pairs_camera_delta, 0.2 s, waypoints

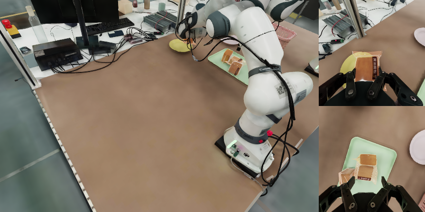R 558 -406 1252, -7 65 76, 50 -63 59, 88. L 220 -513 1359, -4 12 99, 99 11 3, 68. Camera 766, 8 -65 -76

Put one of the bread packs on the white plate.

R: position x=-1 y=+0 z=+0 rotation rx=-0.1 ry=-0.2 rz=-0.2 grip=-1 | L: position x=-31 y=-20 z=+16 rotation rx=+0.7 ry=+0.3 rz=-1.7 grip=-1
